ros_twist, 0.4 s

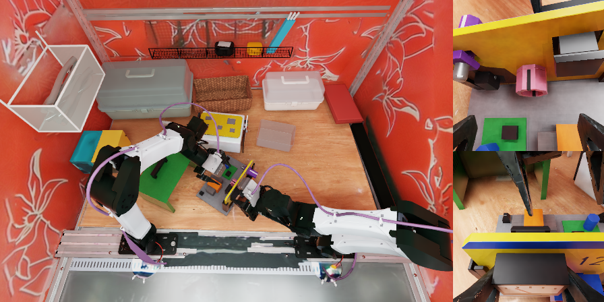R 148 -6 103, 49 76 -43, 84 -54 0, 46. L 227 48 101, -27 -70 -66, -83 52 -21, 75. Camera -117 12 845, 51 3 -86, 2 -100 -2

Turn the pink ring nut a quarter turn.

right_twist: {linear: {x: 0.000, y: 0.000, z: 0.000}, angular: {x: 0.00, y: 0.00, z: 0.00}}
right_gripper: {position: 0.000}
left_twist: {linear: {x: 0.000, y: 0.000, z: -0.002}, angular: {x: 0.00, y: 0.00, z: 0.00}}
left_gripper: {position: 0.076}
